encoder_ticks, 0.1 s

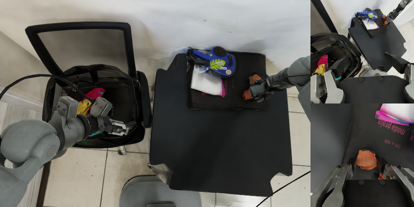R joints -140 -50 69 48 40 23 -67, 578 -401 21, -2 16 -99, 96 28 3, 51. L joints 72 44 -34 -116 -132 33 20, 434 171 268, 29 -53 -80, -51 -79 34, 100. Camera 345 87 894, 21 -3 -98, 1 -100 3
455,1481,2830,2598,2498,2305,1286,51,2869,2554,1656,723,551,2423,2278,100

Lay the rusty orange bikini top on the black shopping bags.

455,1480,2831,2596,2498,2304,1286,51,2869,2554,1656,723,551,2423,2278,100
